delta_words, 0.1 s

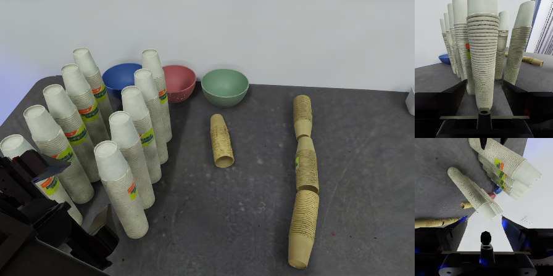R -169 342 224, 8 53 84, -63 -63 45, 76. L -324 505 291, 70 11 71, 71 1 -70, 76. Camera 607, 0 73 68, 100 0 0

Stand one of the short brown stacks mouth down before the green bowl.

R right 19 up 19 away 13 tipnear 2 cw 5 tipleft 11 open 1 L left 2 down 2 near 4 tipnear 1 cw 1 open 1
